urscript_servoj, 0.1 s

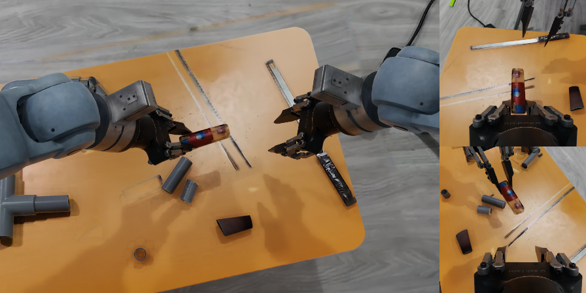R joints 27 45 -97 95 61 -17 -17, 431 -91 112, 9 48 -87, 97 -24 -3, 48. L joints -17 -46 84 -95 -58 23 14, 432 46 102, 13 -51 -85, -97 -26 0, 24. Camera 130 11 1084, 28 -1 -96, -4 -100 0
servoj([0.4667, 0.7824, -1.6943, 1.6630, 1.0671, -0.2973, -0.2943]) # right
rq_move(137) # right
servoj([-0.2930, -0.8004, 1.4697, -1.6594, -1.0150, 0.3970, 0.2377]) # left
rq_move(195) # left

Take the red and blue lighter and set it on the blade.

servoj([0.4709, 0.8440, -1.6591, 1.5790, 0.9609, -0.2414, -0.4444]) # right
rq_move(136) # right
rq_move(255) # left
